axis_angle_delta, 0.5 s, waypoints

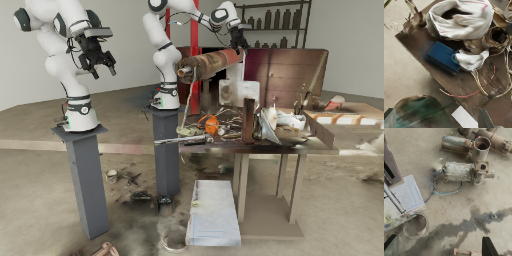R 362 -307 344, 46 17 -87, 28 -96 -3, 89. L 352 648 386, 47 -2 -88, -1 -100 1, 89. Camera 1351 -770 505, -68 65 -35, 69 72 0

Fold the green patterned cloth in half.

right position: 2.5 11.9 -10.1; rotation: 0.16 -0.11 0.98 36.7
